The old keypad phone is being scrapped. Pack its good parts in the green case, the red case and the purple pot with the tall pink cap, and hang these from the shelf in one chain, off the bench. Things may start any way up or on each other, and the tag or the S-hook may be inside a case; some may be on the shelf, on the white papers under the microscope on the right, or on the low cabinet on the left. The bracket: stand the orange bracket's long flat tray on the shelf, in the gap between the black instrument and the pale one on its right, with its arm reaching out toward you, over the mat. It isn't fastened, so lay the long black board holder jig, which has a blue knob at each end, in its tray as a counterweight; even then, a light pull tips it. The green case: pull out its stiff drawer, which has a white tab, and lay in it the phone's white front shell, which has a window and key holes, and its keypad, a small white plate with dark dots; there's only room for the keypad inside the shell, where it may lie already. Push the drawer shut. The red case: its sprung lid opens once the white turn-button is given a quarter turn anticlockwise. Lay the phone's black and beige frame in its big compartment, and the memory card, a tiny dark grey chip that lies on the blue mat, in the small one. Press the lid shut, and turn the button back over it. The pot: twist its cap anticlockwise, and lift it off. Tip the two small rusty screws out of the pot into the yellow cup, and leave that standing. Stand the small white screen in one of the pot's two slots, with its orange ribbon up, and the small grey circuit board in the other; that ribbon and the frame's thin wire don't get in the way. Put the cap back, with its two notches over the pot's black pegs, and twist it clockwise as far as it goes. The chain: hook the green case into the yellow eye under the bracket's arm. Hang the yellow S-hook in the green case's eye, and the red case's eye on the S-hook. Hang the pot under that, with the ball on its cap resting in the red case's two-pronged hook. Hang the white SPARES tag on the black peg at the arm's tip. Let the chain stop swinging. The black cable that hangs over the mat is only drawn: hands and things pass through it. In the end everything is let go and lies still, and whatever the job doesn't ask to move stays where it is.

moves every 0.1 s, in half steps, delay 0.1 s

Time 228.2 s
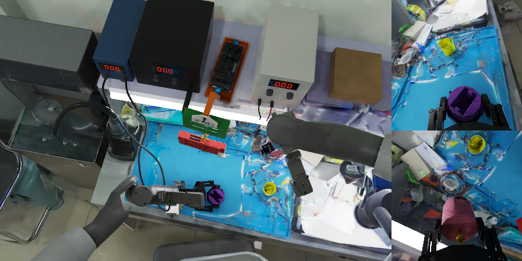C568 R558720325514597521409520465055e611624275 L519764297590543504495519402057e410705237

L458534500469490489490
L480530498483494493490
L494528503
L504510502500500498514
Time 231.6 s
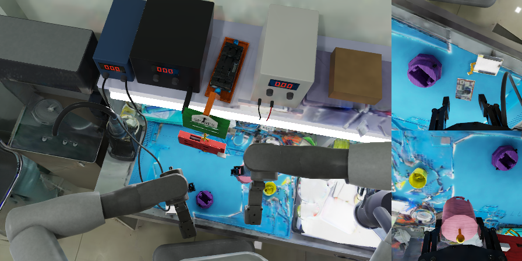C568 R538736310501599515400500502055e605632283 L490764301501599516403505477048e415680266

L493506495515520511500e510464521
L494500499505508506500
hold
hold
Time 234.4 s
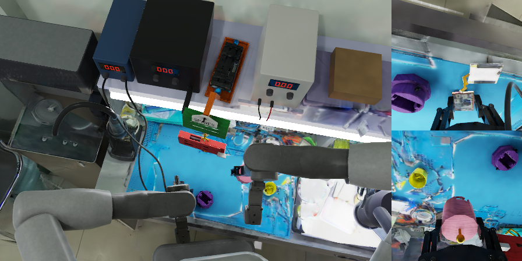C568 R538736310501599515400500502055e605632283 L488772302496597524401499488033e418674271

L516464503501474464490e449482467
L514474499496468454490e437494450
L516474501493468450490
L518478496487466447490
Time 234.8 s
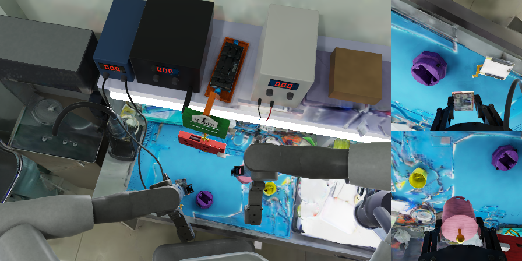C568 R538736310501599515400500502055e605632283 L492765302517596524408524470033e409672264

L520476494483466447490
L520474494481468449490
L521472492479470450490
L519474492477468450490
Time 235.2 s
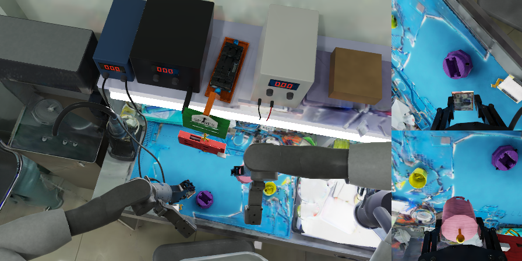C568 R538736310501599515400500502055e605632283 L497760300548585519433550445033e399674251

L518474494476466452490
L517476492478462456490
L516476495482458459490e483524445
L517480488486456461490e487526443
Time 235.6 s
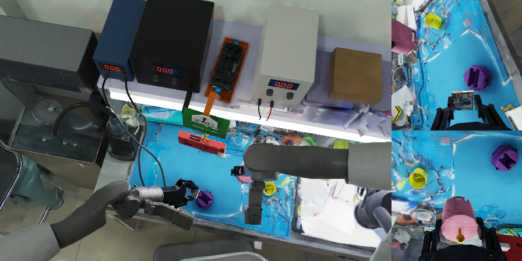C568 R538736310501599515400500502055e605632283 L501754299570568523470557423032e395677241

L515484491490452461495
L513490489493450463500
L513494489493450463500
L500500500500500500500
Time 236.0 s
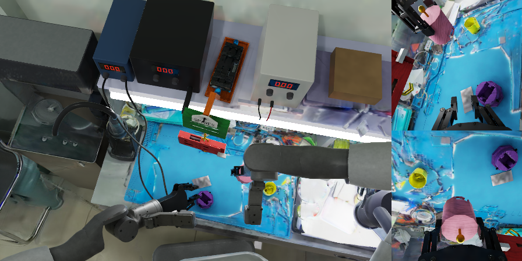C568 R538736310501599515400500502055e605632283 L504750299574548547517554418024e393681231

L500500500500500500500
L494484525505484491500
L503504490498494496500
L504498496
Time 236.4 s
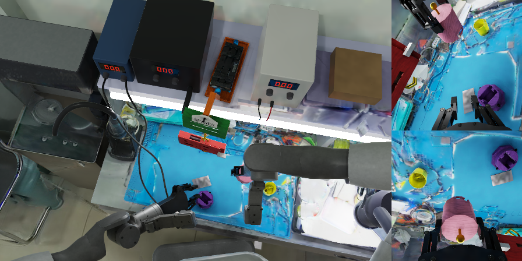C568 R538736310501599515400500502055e605632283 L504750300574546550523553418024e393683230

L504498498
hold
hold
L494512505487502493500
L487526511475504488500
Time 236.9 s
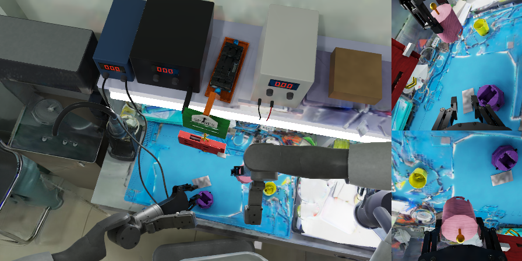C568 R538736310501599515400500502055e605632283 L504751299574546549523551417024e393683230

L471544531466504483519
L465556537458504478519
L464558541460502482512
L473550539464502483500
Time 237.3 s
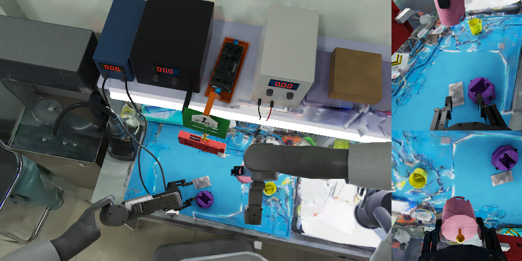C568 R538736310501599515400500502055e605632283 L499760302583546532525521406041e395685234

L485540532473500486500
L489536529479498492500
L495518516489498495500e517524507
L497504510e506514497
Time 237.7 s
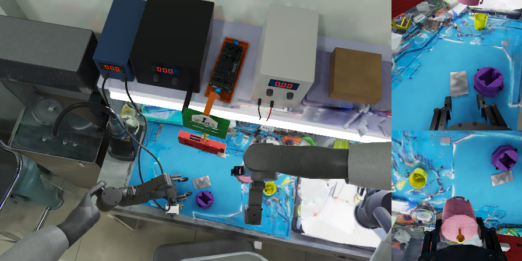C568 R538736310501599515400500502055e605632283 L496768307587544523526500403042e400690239

hold
hold
hold
L512506505
L523512510500502502500
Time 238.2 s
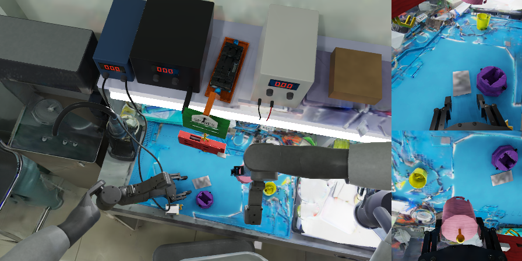C568 R538736310501599515400500502055e605632283 L496768308587544524527500404042e401692239

L531516509
L533516511
L525514508
L516510503
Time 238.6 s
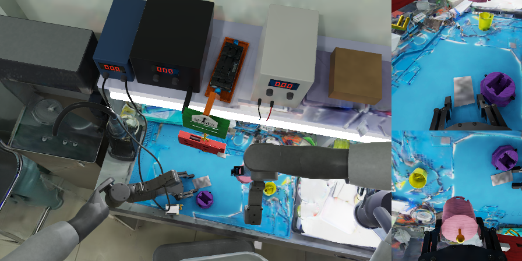C568 R538736310501599515400500502055e605632283 L502771310587544523526500403042e404695242

L506506501500502500482
L502504498500502500482
L500502500500500500489
L500502500500500500491
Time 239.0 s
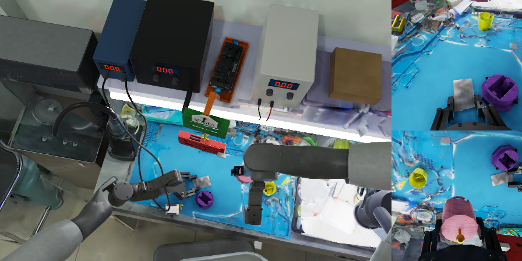C568 R538736310501599515400500502055e605632283 L504772310587544523525500403034e405695243

L500502498500500500491
L500502498500500500491
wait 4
L500480498
L500460498
L505444506517516508490
L507440509532532515490
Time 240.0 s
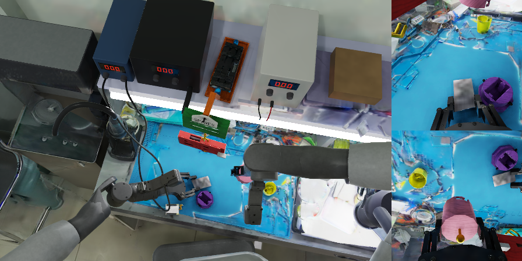C568 R538736310501599515400500502055e605632283 L503768309587545521523502403034e404693243

L509442509540540518490
L506448503542544520490
L506454495542546522490
L503458494542546524490e497480516
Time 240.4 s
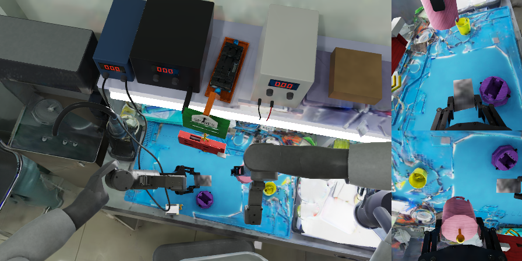C568 R538736310501599515400500502055e605632283 L504759309584553509491530405034e402687247

L505462484540548524490e499482512
L508462479538548523490
L510468475536550523490
L509476471534552523490
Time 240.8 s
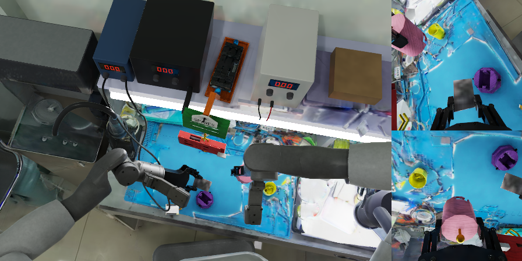C568 R538736310501599515400500502055e605632283 L504753305574568498453549427034e402683251

L510482473532552521490
L512484477530552517490
L512486483532552515490e518498524
L513488487534554515490e520502522
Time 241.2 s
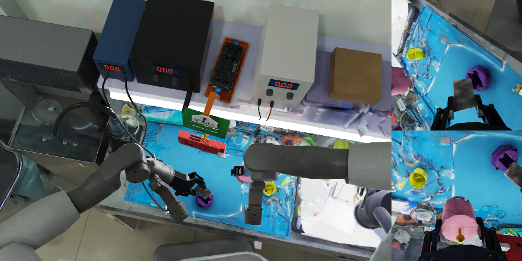C568 R538736310501599515400500502055e605632283 L505751300560580490423553463034e405679256

L515486491537554513490
L514486495539552510490
L512488495543550510490
L511490493545548510490
